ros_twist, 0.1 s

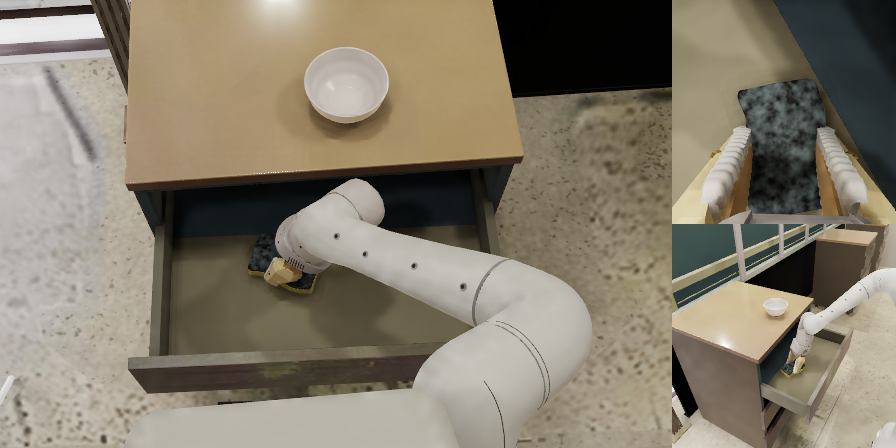R 616 30 -214, 22 36 -91, 85 -52 0, 58. Camera 58 -15 1055, 44 -4 -90, -8 -100 0

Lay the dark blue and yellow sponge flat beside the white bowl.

twist: {linear: {x: -0.091, y: 0.029, z: 0.178}, angular: {x: 0.00, y: 0.00, z: 0.00}}
gripper: {position: 0.042}
